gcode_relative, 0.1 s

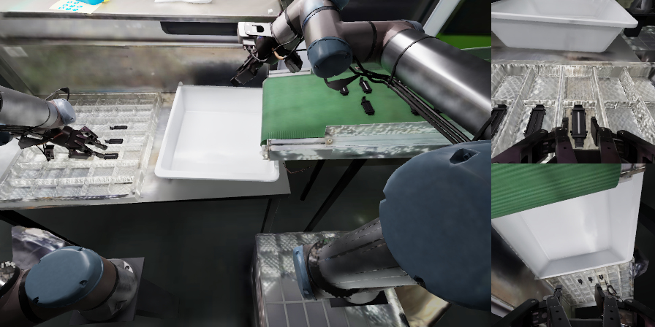R 484 -26 345, 22 60 -77, -94 35 0, 50. L 467 491 35, 0 -68 -73, -100 0 0, 36. Camera -112 -1 749, 58 -6 -81, -6 -100 3

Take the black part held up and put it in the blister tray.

T1 G91 G1 X0.0 Y0.0 Z0.0 A0.0 B0.0 C0.0 S49.8
T2 G91 G1 X0.1 Y2.7 Z12.8 A0.0 B0.0 C0.0 S35.0
